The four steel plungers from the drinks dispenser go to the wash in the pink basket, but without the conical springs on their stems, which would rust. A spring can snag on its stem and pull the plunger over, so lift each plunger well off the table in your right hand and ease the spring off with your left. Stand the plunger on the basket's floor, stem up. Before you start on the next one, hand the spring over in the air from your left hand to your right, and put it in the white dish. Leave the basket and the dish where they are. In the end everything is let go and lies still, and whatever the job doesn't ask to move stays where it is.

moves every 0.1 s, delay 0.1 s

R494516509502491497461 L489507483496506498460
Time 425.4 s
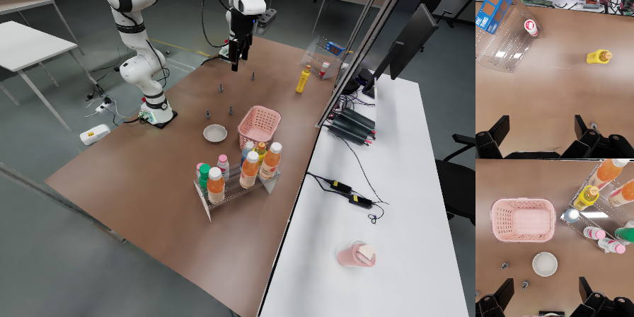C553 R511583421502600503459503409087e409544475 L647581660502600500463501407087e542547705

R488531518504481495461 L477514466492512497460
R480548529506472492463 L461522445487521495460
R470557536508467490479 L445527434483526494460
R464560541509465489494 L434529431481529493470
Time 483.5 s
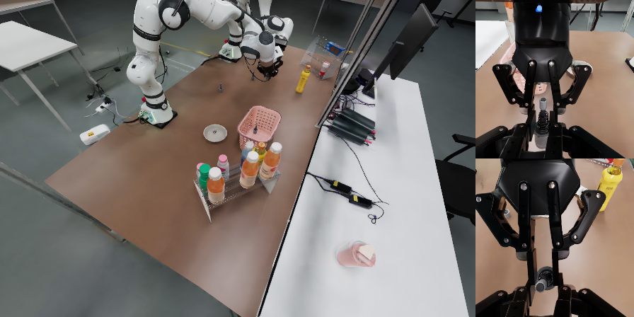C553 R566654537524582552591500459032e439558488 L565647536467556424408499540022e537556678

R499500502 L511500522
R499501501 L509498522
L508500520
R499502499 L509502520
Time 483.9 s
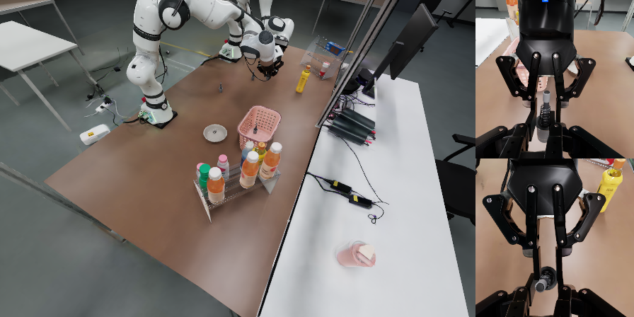C553 R566653538524582552591499459032e439558489 L566648538466556425408498540022e537556678

R499502499 L510504519
R499502498 L511505519
R499502498 L513509519
R499501498 L515512519
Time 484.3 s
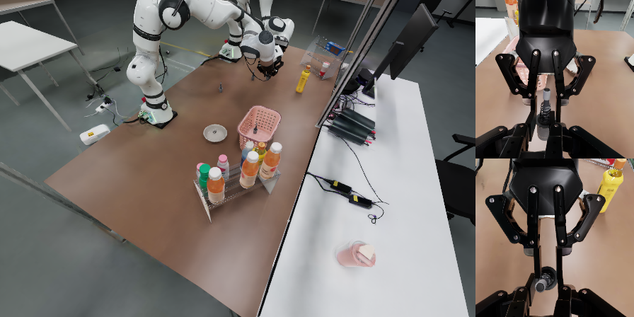C553 R566654539523582552591500460032e439558489 L566649539465556425409498540022e538556678

R500501497 L516515519
R500500497 L518517519
R500498496 L520519519
R501497496 L521521520
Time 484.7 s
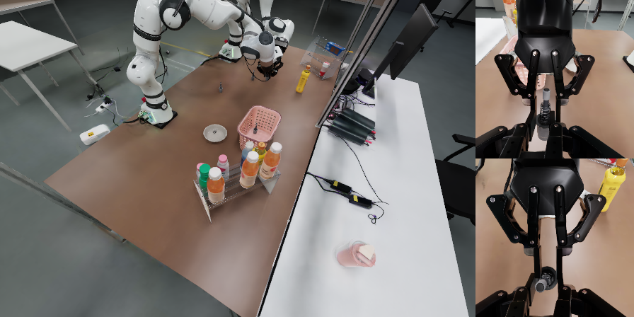C553 R565655539523582552592500460032e439558489 L566650539464556425409498541022e538556678

R501495496 L523523520
R501494496 L524524520
R502492495 L525526519500497498500
R502491495 L526528518500497498500
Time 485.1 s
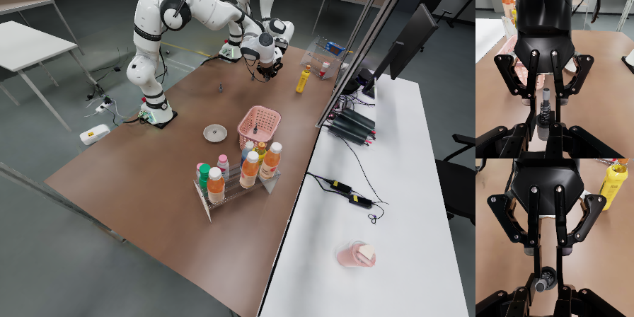C553 R565656539522582552592501460032e440558489 L565652539464555425409497542022e539557677

R502489495 L527528518500497498500
R502488496 L526528515501497497500
R503487496 L525527513501497497500
R503485496 L524527511501497497500
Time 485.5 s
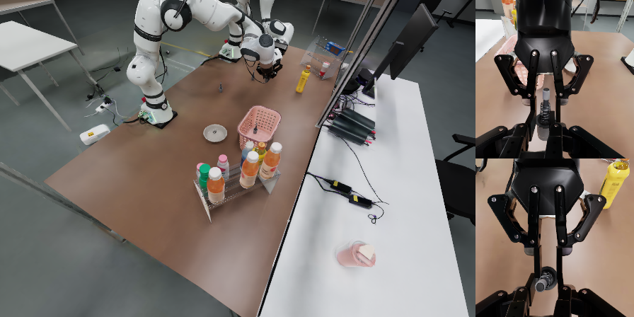C553 R565658539521583552591502460032e440559489 L565653539463554425409497542022e539558677

R503485496 L524527510501497497500
R503484497 L523527509501497496500
R503484498 L522527509501497496500
R502483499 L521527509501497496500
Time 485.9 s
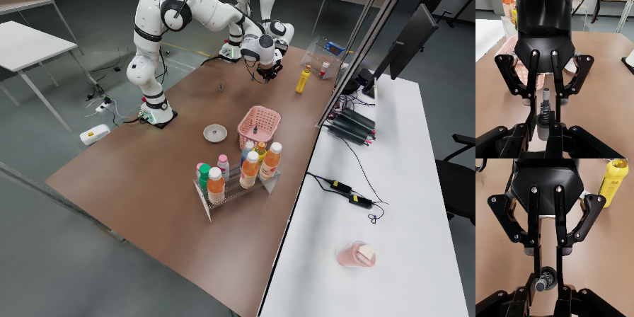C553 R565658538522583552591502459032e441559489 L565653538463554425409497542022e540558676

R502483500 L521528509501497496500
R502482501 L520528509501497496500
R502482501 L519529508501497496500
R502482502 L519528508502497496500
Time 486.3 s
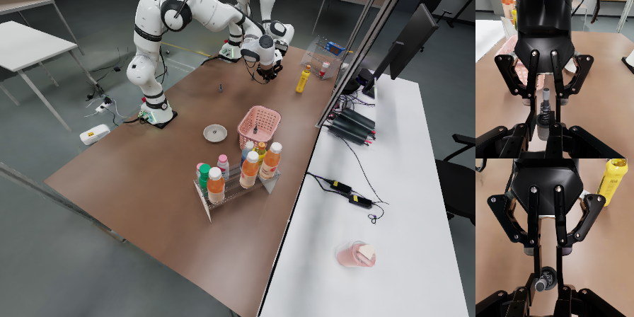C553 R565659537522583552591502459032e441559489 L565654537463554424410497543022e540559676

R502481502 L519528509502496497500
R502481503 L519527510502496497500
R502480503 L519527510502496496500
R502480504 L519527510502496496500
R502480504 L519527510502496496500
R502480504 L519527510502496497500
R502480504 L519527510502496497500
R502480504 L512514510502496497500
R502480504 L506502509502496497500
R502480504 L505488510502496497500
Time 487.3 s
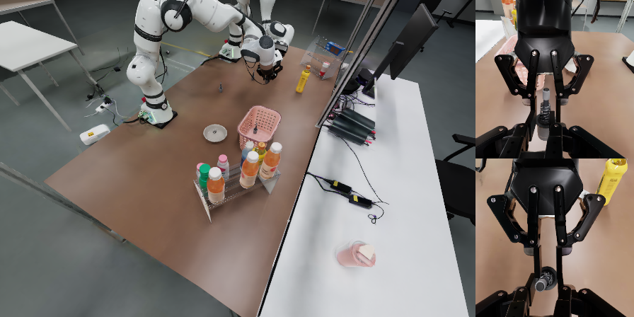C553 R565659537522583552591502459032e441559488 L566654537463554424409497542022e540559675

R501481504 L505475512502497497500
R500484505 L505467516502498497500
R499492505 L505462520502498497500
R498501505 L507462528502498498500
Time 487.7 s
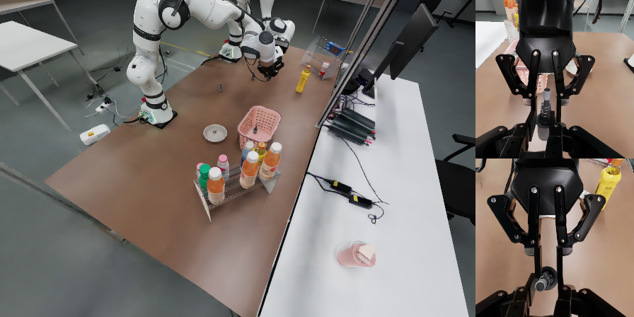C553 R566651537524582552591499459032e438557489 L567647537465555424409499542022e538556678

R497509504 L509461535
R496533500 L511464539501499499500
R495553495 L512464540
R492575491494498505490 L507468538
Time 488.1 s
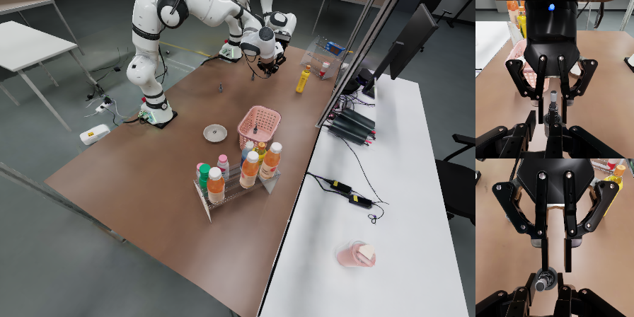C553 R564652540522582553592500461032e439558489 L570640541467557424409501540022e536553682

R490590488489495506490 L502474536
R486596488482492508490 L497481530
R483597489477489510490 L495485525
R488587491480492508490 L494487521
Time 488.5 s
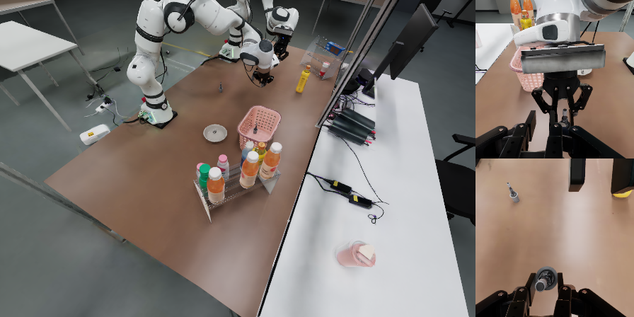C553 R557674539510589545595505469032e444562491 L572637545467557424409501540022e534551686

R495576493485495505490 L494488519
R503566490490498502490 L494487518
R508562486493500500490 L495487517
R511551484495501499490 L497488513
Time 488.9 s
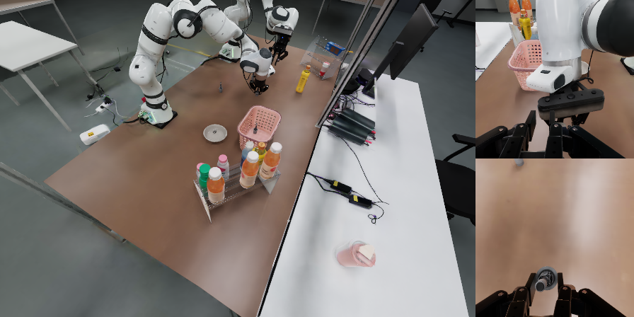C553 R553691541503593537596507473032e450569495 L571636548466557425409500541022e533550687

R511542484495501499490 L498490508
R510534486496500498490 L498494503
R509529486496500498490 L499498499
R508527487496499498490 L500502497
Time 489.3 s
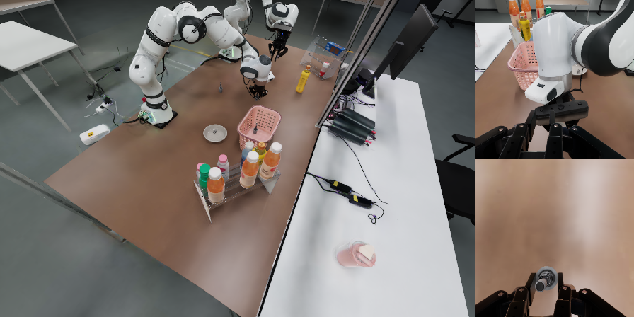C553 R554698541503593536596508472032e453573495 L570633551466557425409500541022e531548690

R508528487496499498490 L501503495
R508526487496499497490 L501502495
R508524487496499497490 L501502495
R507521488496499497490 L501502495
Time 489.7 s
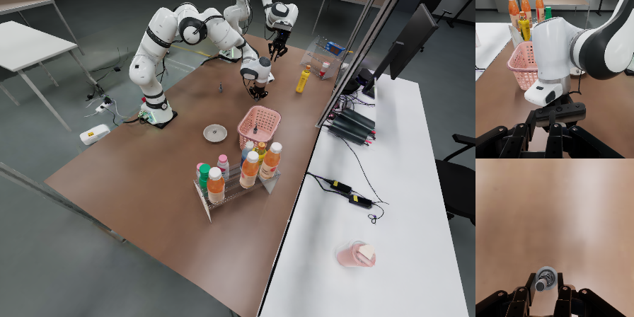C553 R554700540503593536596508472032e454574495 L570633551466557425409500541022e531547691

R506519488496499498490 L502502495
R506518489496499498490 L502502495
R506519489496499498490 L503502496
R505517490497499498490 L503501496
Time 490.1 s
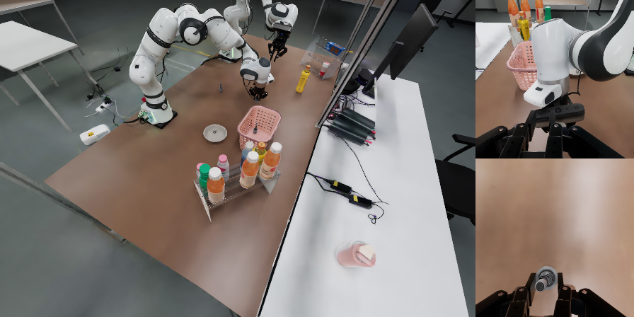C553 R555701540504594535596507472032e454574495 L570633551466557425409500541022e531548690

R504513492 L503500496
R503507496 L503499496
R502501498 L502499497
R501497500 L502499498
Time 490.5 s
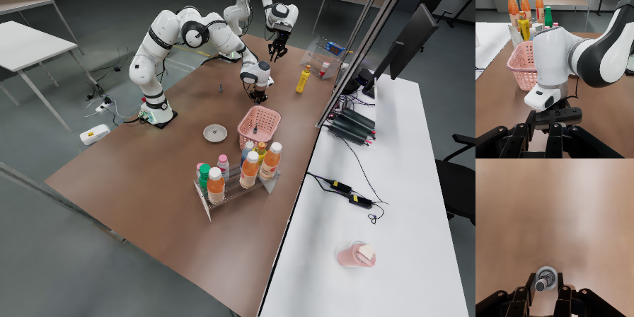C553 R556706537505594533596505472032e456577495 L570634550466557425409499541022e532548690

R500496501
R498497501
R497498500
R497498499
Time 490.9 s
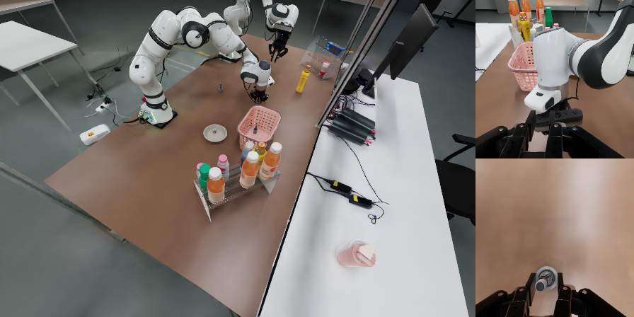C553 R557706538505594533596504473032e456577496 L571633550466556425409500541022e532548690

R497498499
R497498499
R497498499
R497498499
R497498499
R496499500
R496499500
R496500500
R497500500
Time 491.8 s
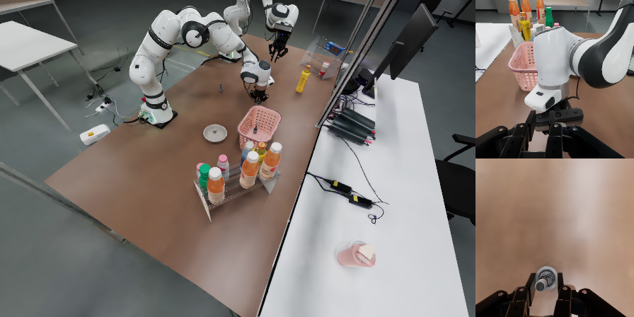C553 R556705538505594533596504473032e456577496 L571633550466557425409500541022e532548690

R498500500
hold
hold
hold
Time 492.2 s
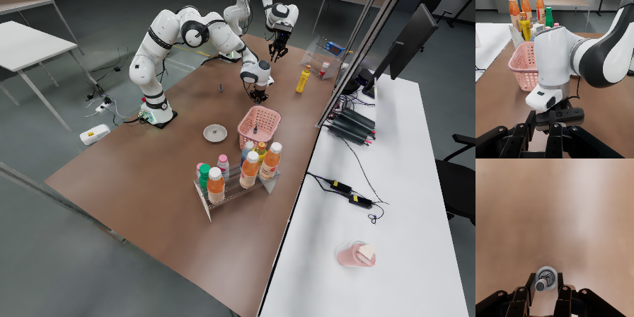C553 R556705537505594533596505473032e456576496 L571633550466557425409500541022e532548690

hold
R500502500
R500504500
R500504500
R501503500
R502503500
R503502500
R503502500
R503502500
R503502500
R503502500
R503502500
R502502501
R502502501
R502502501
R502502501
R502502501
R502501501
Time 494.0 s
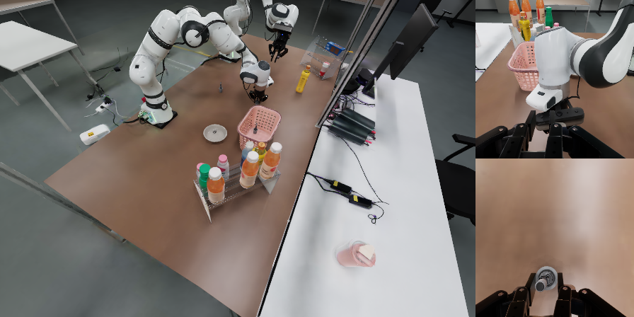C553 R555706537505594533596505473032e456576496 L571634550466557425409500541022e532548690

R502500501
R502499502
R502499502
R502499502
R501499502
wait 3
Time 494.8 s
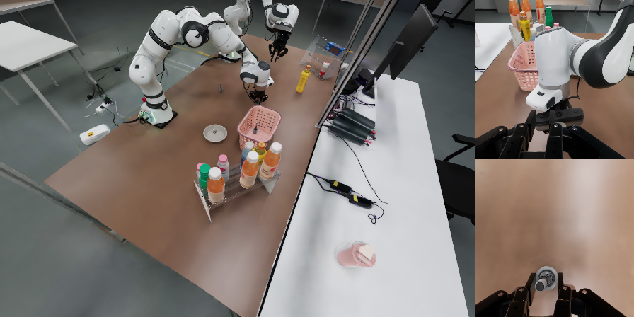C553 R556706537505594533596504473032e456577496 L571634550466557425409500541022e532548690

hold
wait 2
R500500500500500500528
R500500500500500500528
R500500500500500500528
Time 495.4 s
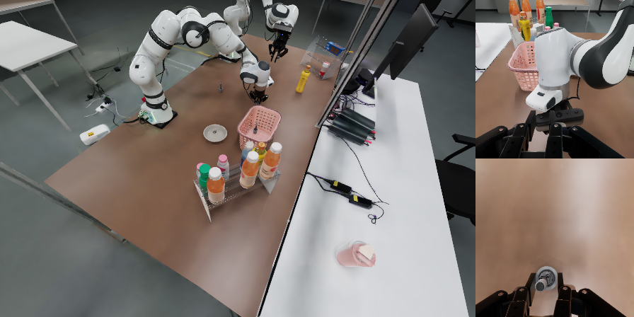C553 R556706538505594533596504473039e456577496 L571634550466557425409500541022e532548690

R500500500500500501520
R499501499500500501508
R498501499
R498502499
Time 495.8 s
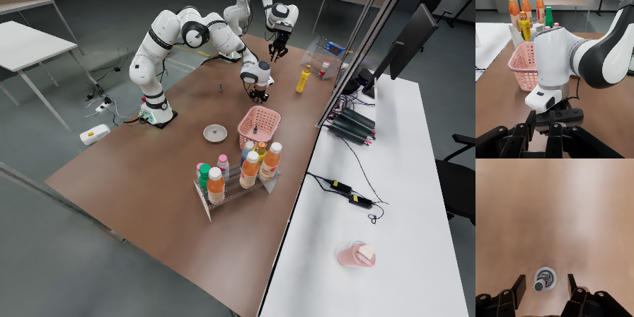C553 R556706538505594533596504473060e456577496 L571634550466557425409500541022e532548690

R498502499
R499501499
hold
hold
hold
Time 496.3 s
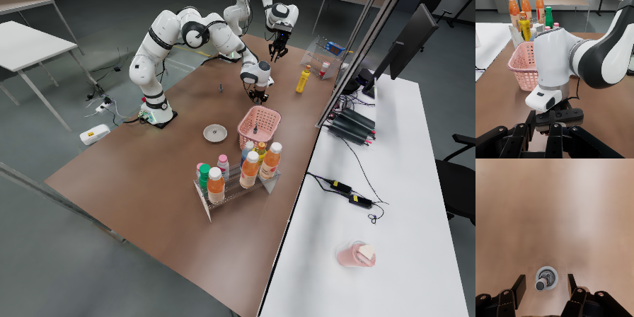C553 R556706538504594533596505473060e456577495 L571634550466557425409500541022e532548690

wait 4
R500501500503500498500
R500501500506500497500
R500501501508500495500
R500501500509500494500
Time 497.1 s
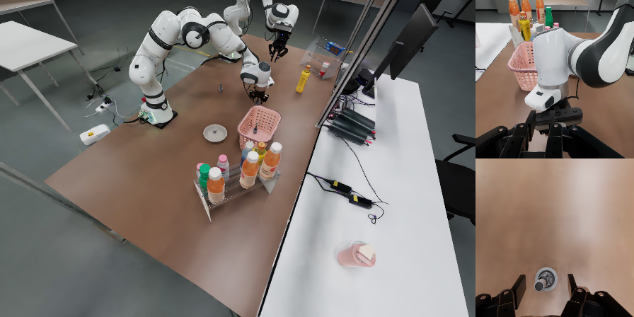C553 R557706538505593537596505472060e457577494 L571633550466557425409500541022e532548690

R498502500509500494500
R496502500509499494500
R495501500509499494500
R495501501509500493500
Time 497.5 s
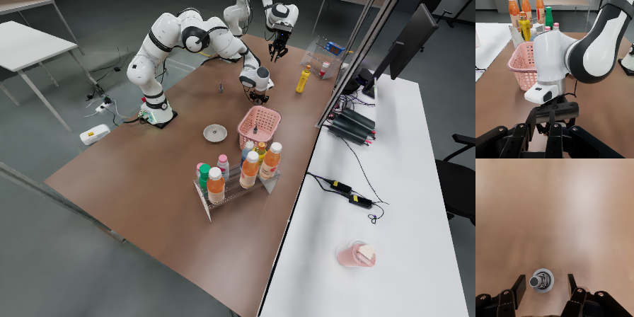C553 R558706538510588547596504473060e458578488 L571633550466557425409500541022e532548690

R494501501509500493500
R494501501508500494500
R493501500505499495500
R494501500502499497500
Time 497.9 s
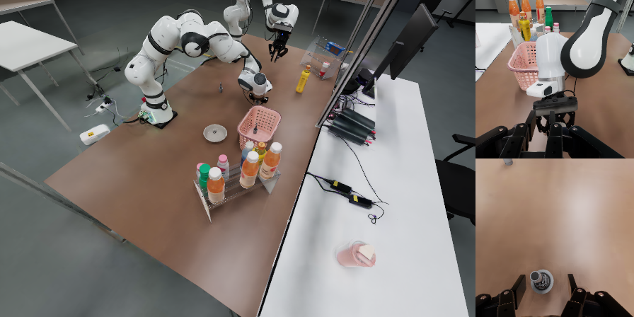C553 R558706538514582555596502473060e458579483 L571633550466557425409500541022e532548690

R494501501
R494501502
R493501503
R494501501
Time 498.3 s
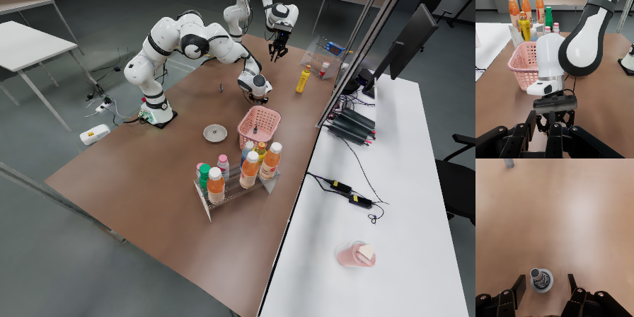C553 R558706539515582556596501473060e458580481 L571633550466557425409500541022e532548690

R494501499
R496499497
R498497497
R499496497
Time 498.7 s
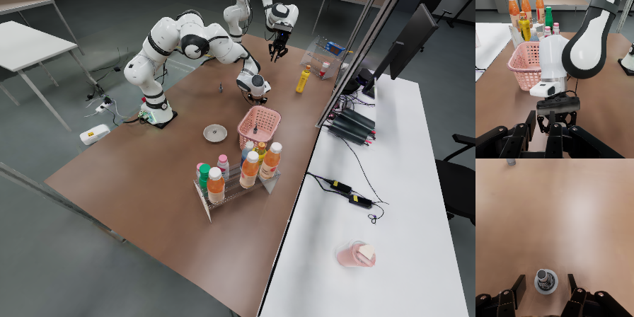C553 R556708539515582555596500473060e458579481 L571633550466557425409500541022e532548690

R499496499
R499497500
R498498501
hold
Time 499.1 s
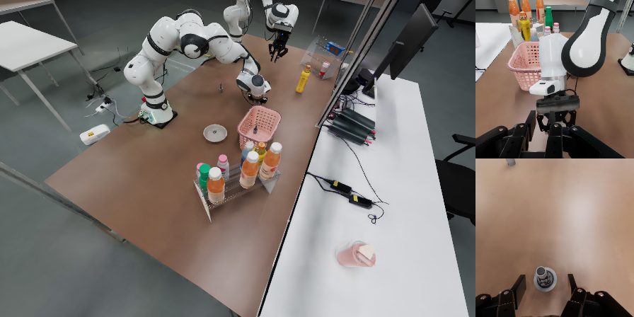C553 R557706538515582555596500473060e458579481 L571633550466557425409500541022e532548690

hold
hold
hold
hold
R501500500500500500460 L500500500500500500506
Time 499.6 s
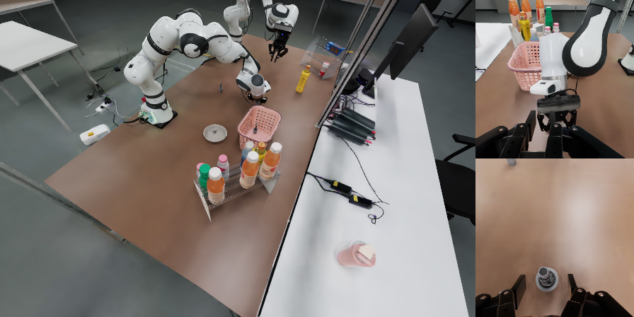C553 R556706538515582555596500473060e458578481 L571633550466557425409500541022e532548690

R501500500500500500460 L500500500500500500506
R501500500500500500460 L500500500500500500506
R501500500500500500460
R501501501500500500468
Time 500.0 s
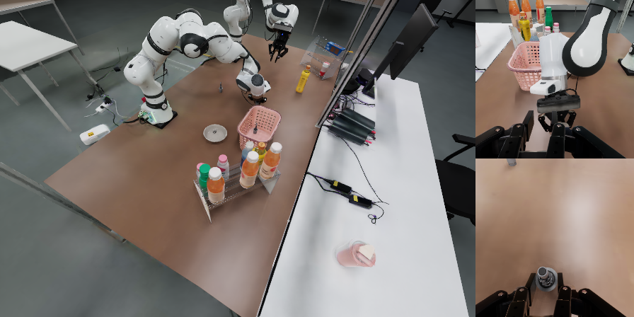C553 R556706538515582555596500473032e458578481 L571633550466557425409500541028e532548690

R501500501500500500468
R501500500500500500468
R501500501
R501500501
R501500501
R501500500
R501500500
R501500500
R501500500
R501500500
R501500500
R501500501
R501485500500502500490
R501470500
R502445500500505500490
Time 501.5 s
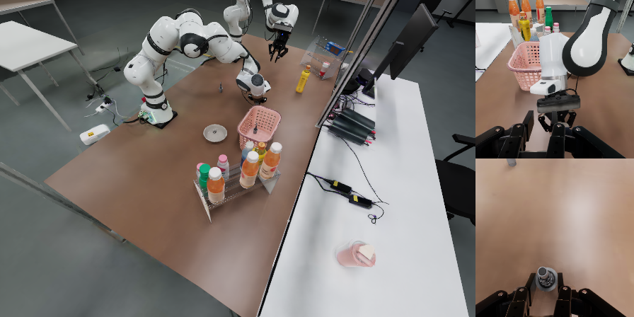C553 R557705539516582555596500473032e456576481 L571633550466557425409500541028e532548690

R502424499500506500490
R503415498500507501490
R501415496499507501490
R502425494498507501490
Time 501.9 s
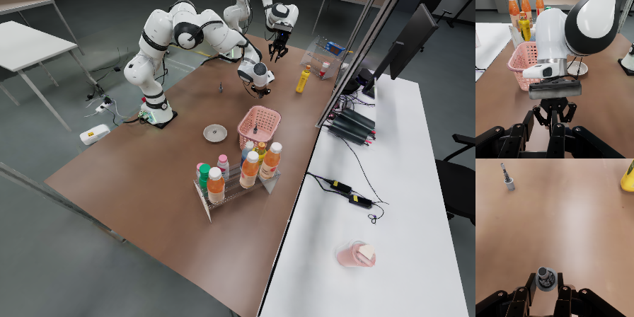C553 R560686540519581556595500469032e451569482 L571633550466557425409500541028e532548690

R504436493497506501490
R505449492497505502490
R507458492497505502490
R509466493497504502490 L497507493
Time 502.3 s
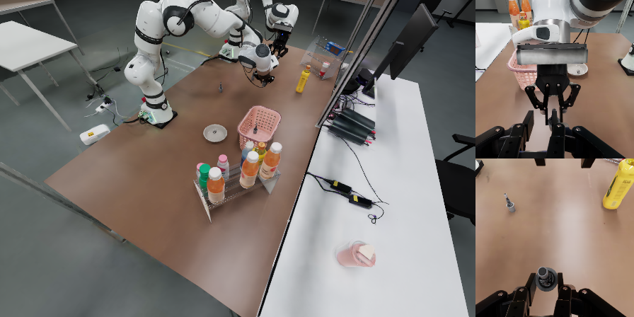C553 R562663540522580555593500463032e442560485 L571633550466557425409500541028e532548690

R510471493497504501490 L494514487
R509479494498503501490 L492519482
R508484494498502501490 L492524477
R506491494497502501490 L494523476
